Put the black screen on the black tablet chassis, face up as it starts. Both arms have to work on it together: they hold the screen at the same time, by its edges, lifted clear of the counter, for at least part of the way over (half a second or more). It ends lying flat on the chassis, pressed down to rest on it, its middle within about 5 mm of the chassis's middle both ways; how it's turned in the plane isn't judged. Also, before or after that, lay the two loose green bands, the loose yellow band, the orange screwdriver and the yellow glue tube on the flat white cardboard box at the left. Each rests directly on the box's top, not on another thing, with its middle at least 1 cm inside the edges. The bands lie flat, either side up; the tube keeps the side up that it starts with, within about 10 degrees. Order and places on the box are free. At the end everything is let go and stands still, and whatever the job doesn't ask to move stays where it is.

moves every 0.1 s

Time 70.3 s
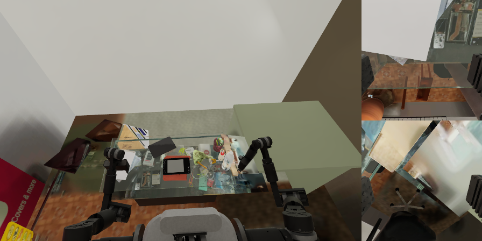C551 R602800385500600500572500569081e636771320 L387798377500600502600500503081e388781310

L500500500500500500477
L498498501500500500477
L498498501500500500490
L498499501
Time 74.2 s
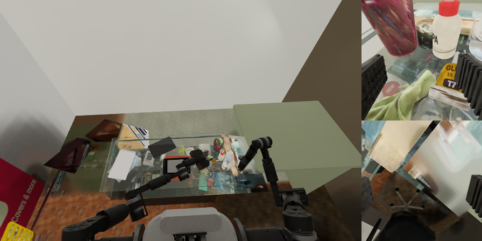C551 R602800385500600500572500569081e636771320 L547804411578542547547511413058e421769325

L522497484504506497500e507496501
L515498488503505498500e505498501
L508499493502502499500e503499500
L504499497e501499500
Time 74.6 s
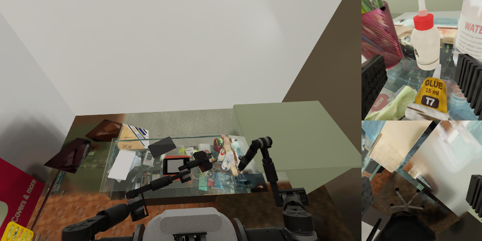C551 R602800385500600500572500569081e636771320 L554803406582537544542514410058e423767325

hold
hold
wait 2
L501504500500502501500
L502507500500503503500
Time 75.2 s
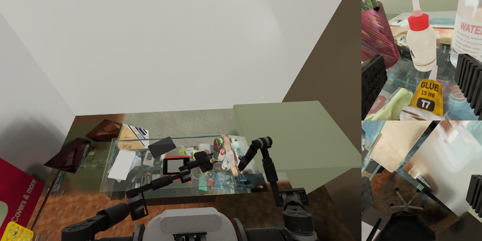C551 R602800385500600500572500569081e636771320 L555803405582538542540514410058e424766327

L502509501501504507500
L504511501501505509500e512489506
L506511500500504509500
L507509500500504508500
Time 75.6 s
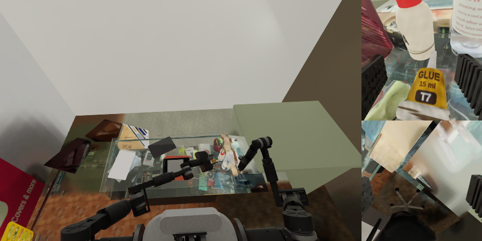C551 R602800385500600500572500569081e636771320 L556809405579548537532519407058e427761330

L504505500501503504500
L503504500500501502500
L501510500e510504491
L501507500500501501500e510507488
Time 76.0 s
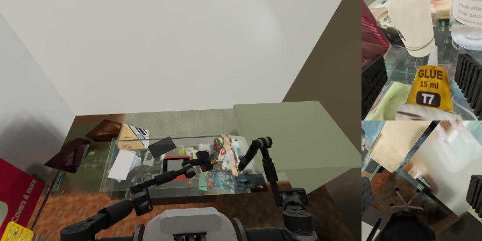C551 R602800385500600500572500569081e636771320 L557812406578551536529522407058e430760330

L502505499
L501507499
L500505498500500500488e507508489
L500502497500500500488e507510486
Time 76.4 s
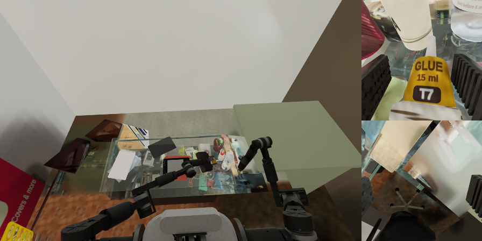C551 R602800385500600500572500569081e636771320 L556814406578552536528522407050e433762327

L503500496498499499489
L502500496499500500492
L501500498500500500476
L500500500500500500478
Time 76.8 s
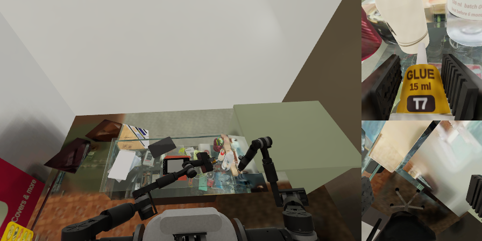C551 R602800385500600500572500569081e636771320 L557814405578552535529521406033e434763325

L500501500500500500487
L500500500500500500487
L500500499500500500487
L500495499
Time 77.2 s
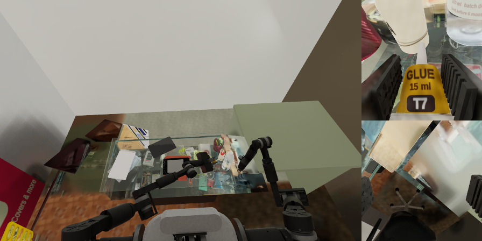C551 R602800385500600500572500569081e636771320 L558813404578552535529521406033e434763325

L500491499
L500487500e501504495
L500486500e501504495
L501485500
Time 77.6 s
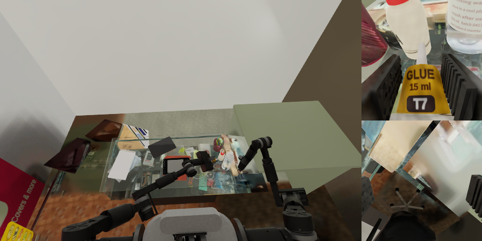C551 R602800385500600500572500569081e636771320 L557809404578552535529521406033e434764324

L501490500
L500496500
hold
hold
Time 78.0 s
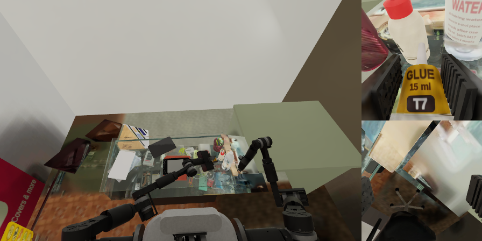C551 R602800385500600500572500569081e636771320 L558807404578551535529521406033e434765324

hold
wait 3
L498499502499499499490e500502498
L491493510498495498490e497507494
L478487520496490495490e493513489
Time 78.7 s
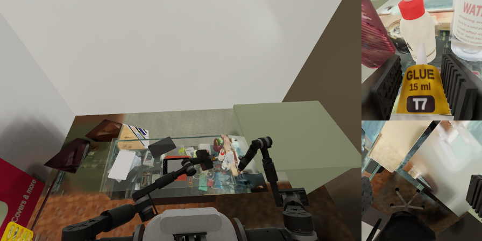C551 R602800385500600500572500569081e636771320 L555804407578550538534518408033e433766322

L462482532495485493490e489520483
L440483544494479492490e487524477
L416485552494473492490e485528471
L388493556493468493490e483529466
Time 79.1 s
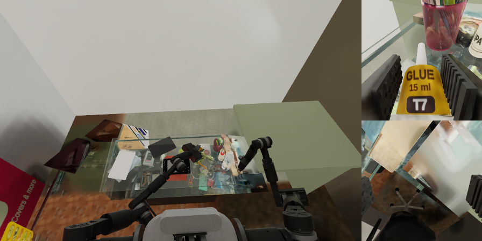C551 R602800385500600500572500569081e636771320 L525797426566546559564506424033e428776312

L361501553493463493490e483529462
L336508543494459495490e483527459
L398509520496476498490e490516475
L390511508496475499490e490514475
